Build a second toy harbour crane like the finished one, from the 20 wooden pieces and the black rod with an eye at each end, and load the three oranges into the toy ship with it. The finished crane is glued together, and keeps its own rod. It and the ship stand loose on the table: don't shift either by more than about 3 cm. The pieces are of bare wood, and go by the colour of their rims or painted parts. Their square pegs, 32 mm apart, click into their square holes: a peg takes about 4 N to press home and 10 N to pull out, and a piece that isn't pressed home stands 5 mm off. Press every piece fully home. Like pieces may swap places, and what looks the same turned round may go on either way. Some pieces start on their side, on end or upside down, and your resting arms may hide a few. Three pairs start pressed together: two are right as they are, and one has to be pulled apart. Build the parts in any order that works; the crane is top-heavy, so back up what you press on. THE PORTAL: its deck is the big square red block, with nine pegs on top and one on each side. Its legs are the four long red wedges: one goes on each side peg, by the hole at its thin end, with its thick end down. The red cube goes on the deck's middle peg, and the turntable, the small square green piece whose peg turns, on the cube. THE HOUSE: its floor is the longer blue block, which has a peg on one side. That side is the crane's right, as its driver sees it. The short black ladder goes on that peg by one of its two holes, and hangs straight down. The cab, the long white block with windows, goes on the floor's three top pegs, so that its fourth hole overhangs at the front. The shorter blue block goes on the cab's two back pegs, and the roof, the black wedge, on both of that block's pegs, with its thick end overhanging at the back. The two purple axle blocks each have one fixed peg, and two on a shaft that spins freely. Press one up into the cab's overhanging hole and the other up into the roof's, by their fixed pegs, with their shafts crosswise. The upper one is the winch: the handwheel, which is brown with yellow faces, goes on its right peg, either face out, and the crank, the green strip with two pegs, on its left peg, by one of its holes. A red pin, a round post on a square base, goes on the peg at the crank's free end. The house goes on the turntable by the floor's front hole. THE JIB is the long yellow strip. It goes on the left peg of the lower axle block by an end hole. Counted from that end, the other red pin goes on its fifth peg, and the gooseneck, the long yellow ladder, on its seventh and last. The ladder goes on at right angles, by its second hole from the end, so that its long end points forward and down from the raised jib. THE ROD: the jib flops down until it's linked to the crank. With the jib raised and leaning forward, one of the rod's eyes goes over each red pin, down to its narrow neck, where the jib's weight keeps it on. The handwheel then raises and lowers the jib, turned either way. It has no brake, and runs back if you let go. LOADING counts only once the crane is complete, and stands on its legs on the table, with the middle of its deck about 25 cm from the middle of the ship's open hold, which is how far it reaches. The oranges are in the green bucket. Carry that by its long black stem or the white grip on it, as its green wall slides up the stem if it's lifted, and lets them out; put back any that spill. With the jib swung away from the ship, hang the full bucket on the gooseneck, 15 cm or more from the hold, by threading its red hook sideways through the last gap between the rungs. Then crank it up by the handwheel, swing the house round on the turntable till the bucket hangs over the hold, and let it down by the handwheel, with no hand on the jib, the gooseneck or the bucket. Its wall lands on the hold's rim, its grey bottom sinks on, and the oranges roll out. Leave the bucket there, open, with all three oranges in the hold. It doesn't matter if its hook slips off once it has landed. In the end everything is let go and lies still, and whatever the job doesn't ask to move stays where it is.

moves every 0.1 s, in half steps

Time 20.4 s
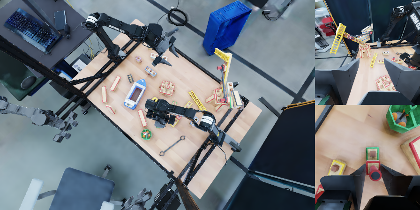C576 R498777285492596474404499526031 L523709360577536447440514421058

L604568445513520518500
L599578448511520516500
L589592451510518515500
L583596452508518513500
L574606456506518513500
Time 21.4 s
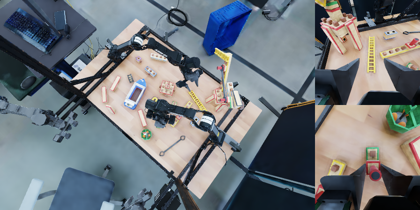C576 R498777285492596474404499526031 L557763339546560434416504445058

L519590481501510508500
L512562488501508506500
L505524495
L502506498
hold
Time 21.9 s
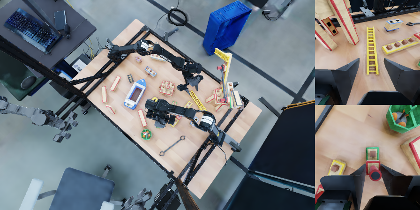C576 R498777285492596474404499526031 L559774337540562432414501449058

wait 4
L505504491500500500492
L508508485500500498492
L514516471498500498495
L518524463
L521522464
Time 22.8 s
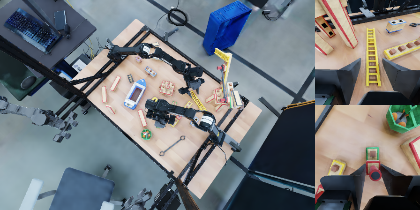C576 R498777285492596474404499526031 L562777330541560432414502450051

L518522471
L511516482
L506510489
L501506494
hold
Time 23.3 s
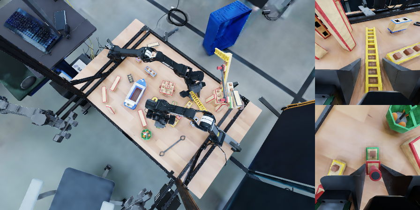C576 R498777285492596474404499526031 L564780327541560432414502450051

hold
hold
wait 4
R500502500500500500520 L500500500500500500460
R500502500500502500520 L500500502500498500460
R500500502502500500517 L500500500500500500463
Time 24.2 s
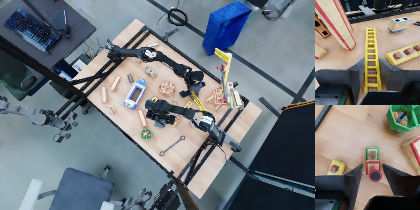C576 R498778285492596474403499526048 L564780327541560432414502449031

L500500500500500500470
L502500502500500500470
L500500502500500500470
hold
R500492502
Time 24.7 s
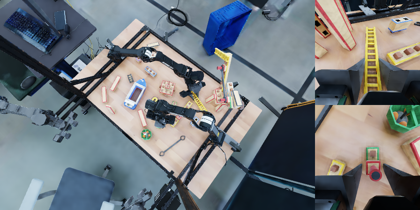C576 R498778285492596475403499526049 L564780327541560432414501449031

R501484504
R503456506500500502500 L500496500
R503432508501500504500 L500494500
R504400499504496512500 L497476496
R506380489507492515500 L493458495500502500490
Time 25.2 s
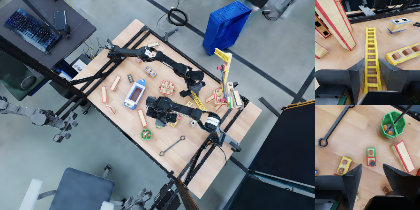C576 R499761286488596476403494525049 L564778327541561432414501449031

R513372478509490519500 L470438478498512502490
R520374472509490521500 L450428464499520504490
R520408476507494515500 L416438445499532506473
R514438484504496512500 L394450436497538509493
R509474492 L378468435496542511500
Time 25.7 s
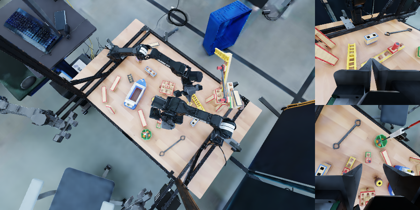C576 R503738281476595481404480518049 L546763315520561424405495471000

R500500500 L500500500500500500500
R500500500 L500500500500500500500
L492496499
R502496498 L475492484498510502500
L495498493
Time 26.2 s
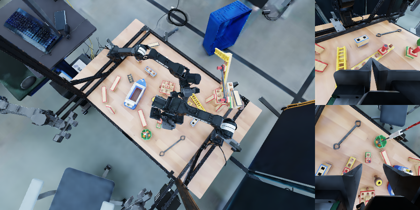C576 R503737281476595481404479518049 L543762313516561422403494475000

L505498503
hold
hold
hold
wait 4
L510506511500496498540
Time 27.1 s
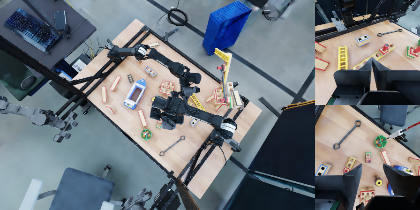C576 R503737281476595481404479518049 L543762314517561422403494475005

L520512521502492498540
L536524547501484496540
L549530567501478494528
L553536579501474494515
L551534579503474493506
